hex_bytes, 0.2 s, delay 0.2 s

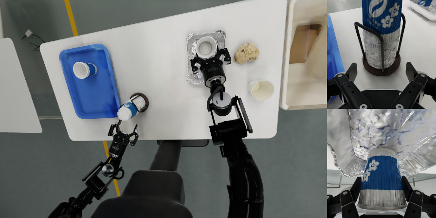R 23 695 37, -23 67 70, -95 0 -30, 75. L -324 669 -303, 28 47 84, 95 0 -31, 84. Camera 753, -20 93 -31, 98 22 0

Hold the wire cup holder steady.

7FB82D6CB7DE7FE7EA06080280285A81280480E444
